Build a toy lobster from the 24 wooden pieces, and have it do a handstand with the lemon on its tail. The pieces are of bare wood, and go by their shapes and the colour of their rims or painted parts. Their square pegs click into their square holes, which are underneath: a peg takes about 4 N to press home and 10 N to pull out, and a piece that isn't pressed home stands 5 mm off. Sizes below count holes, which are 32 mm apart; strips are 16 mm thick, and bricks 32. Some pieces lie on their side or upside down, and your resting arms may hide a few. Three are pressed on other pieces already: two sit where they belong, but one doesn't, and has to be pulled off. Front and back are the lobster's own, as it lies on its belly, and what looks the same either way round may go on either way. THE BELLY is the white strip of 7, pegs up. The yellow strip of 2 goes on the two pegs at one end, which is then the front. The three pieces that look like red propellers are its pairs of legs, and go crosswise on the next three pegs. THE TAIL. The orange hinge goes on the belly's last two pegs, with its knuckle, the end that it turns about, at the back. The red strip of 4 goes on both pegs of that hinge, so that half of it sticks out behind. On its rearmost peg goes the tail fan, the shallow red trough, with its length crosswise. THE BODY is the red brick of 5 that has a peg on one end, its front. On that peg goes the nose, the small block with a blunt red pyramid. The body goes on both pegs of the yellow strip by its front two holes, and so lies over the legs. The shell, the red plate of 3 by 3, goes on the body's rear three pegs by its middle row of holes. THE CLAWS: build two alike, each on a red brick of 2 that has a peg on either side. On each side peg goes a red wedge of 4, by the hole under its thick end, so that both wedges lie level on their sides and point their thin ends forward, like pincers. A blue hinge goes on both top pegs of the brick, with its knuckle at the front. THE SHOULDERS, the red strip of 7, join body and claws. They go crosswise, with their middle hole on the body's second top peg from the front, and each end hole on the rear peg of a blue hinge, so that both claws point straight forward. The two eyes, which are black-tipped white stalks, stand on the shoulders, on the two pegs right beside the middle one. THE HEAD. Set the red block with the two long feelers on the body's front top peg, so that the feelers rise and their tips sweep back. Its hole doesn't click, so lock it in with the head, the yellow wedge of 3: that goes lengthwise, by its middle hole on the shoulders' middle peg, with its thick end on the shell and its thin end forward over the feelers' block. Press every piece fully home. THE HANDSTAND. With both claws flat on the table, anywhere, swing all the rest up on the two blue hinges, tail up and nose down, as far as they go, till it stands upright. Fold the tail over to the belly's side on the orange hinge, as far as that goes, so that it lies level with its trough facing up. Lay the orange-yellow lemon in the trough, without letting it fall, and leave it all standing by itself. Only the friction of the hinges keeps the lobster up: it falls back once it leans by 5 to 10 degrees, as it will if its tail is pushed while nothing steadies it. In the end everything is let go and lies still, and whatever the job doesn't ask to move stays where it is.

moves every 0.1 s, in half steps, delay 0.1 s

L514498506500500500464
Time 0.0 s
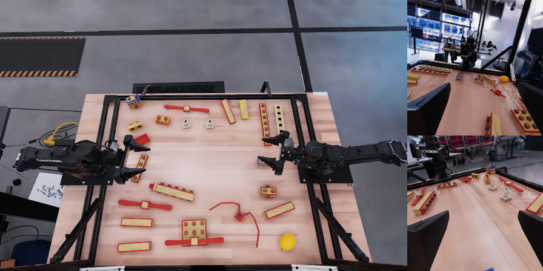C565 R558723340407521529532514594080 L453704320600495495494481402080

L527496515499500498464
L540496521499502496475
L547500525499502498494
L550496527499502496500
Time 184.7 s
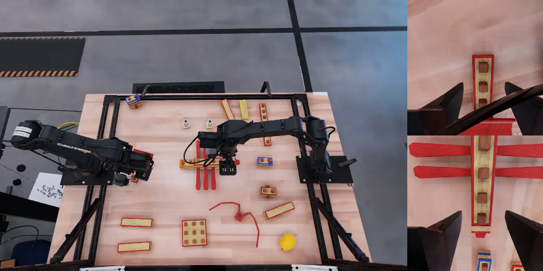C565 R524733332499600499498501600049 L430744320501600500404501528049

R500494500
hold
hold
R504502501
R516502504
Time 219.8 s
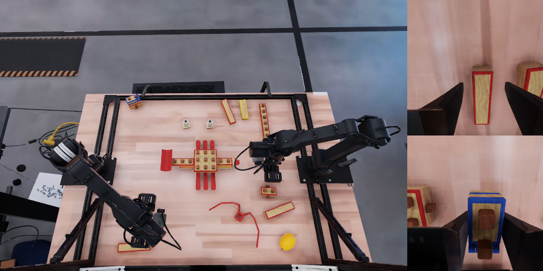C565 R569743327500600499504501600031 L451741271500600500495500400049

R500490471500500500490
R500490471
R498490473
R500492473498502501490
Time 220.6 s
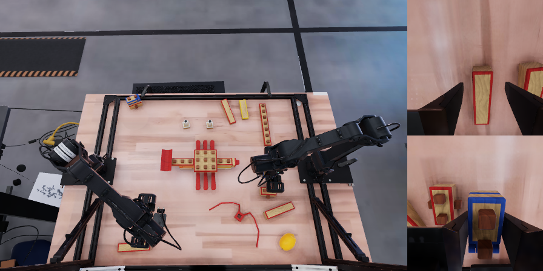C565 R569741318500600499504501600031 L451741271500600500495500400049

R500492471
R500492471499500498490
R498492473
R499492475
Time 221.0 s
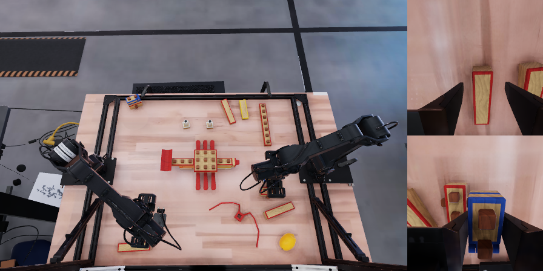C565 R569739312500600499504501600031 L451741271500600500495500400049

R499494477
R499494482
R499494484
R500496485
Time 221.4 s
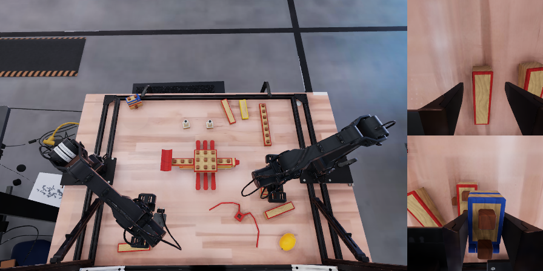C565 R569738308501600499504501600031 L451741271500600500495500400049

R500498487
R499500490
R499500490
R499502490
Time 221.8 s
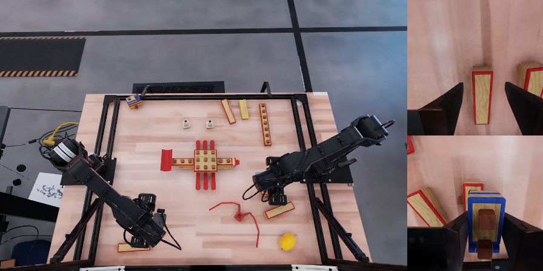C565 R569738306501600499504501600031 L451741271500600500495500400049

R498500488
R500500492
R498502494
R499508496
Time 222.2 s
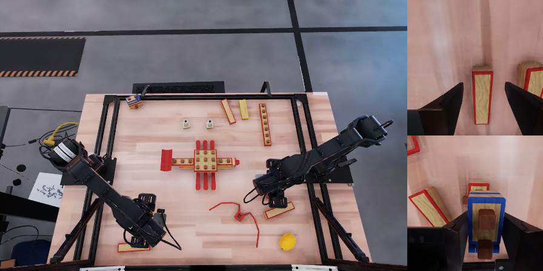C565 R569739304501600499504501600031 L451741271500600500495500400049

R499508496
R499508496
R499508496
R499508496
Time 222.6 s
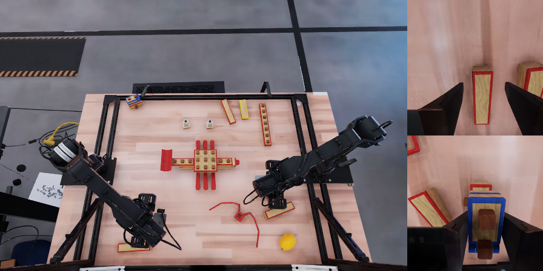C565 R569740303501600499504501600031 L451741271500600500495500400049

R499506496
R499506498
R499508498
R500506500
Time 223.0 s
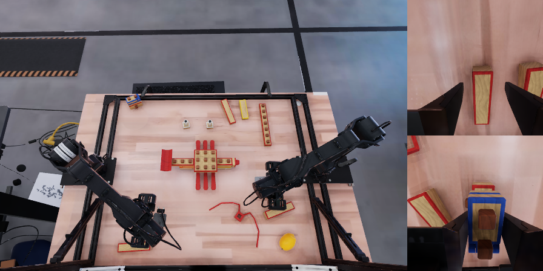C565 R569742302501600499504501600031 L451741271500600500495500400049

hold
hold
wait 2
R498502501498500501490
R497506503497500503490
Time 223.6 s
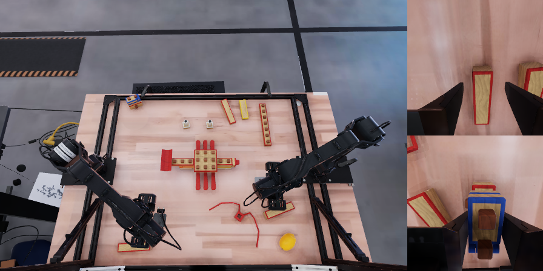C565 R569742302501600499504501600031 L451741271500600500495500400049

R499508502
R498508501
R500506500
R500506500
